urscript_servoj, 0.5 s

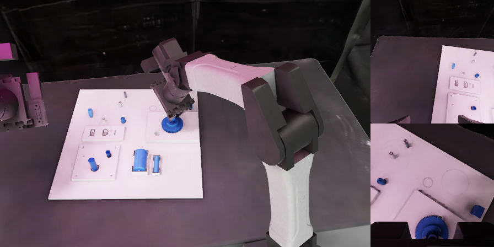R joints 22 113 88 -35 0 0, 421 -80 63, 46 18 -87, 37 -93 0, 17. L joints -1 72 72 -42 -1 0, 336 244 219, 74 0 -67, -1 -100 -1, 74. Camera -124 0 706, 62 -13 -77, -20 -98 1
servoj([0.3857, 1.9760, 1.5290, -0.6046, 0.0063, 0.0026]) # right
rq_move(197) # right
servoj([-0.0193, 1.2631, 1.2501, -0.7269, -0.0118, -0.0015]) # left
rq_move(0) # left

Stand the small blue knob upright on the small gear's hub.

servoj([0.3852, 1.9810, 1.5358, -0.6147, 0.0036, 0.0037]) # right
rq_move(139) # right
rq_move(1) # left
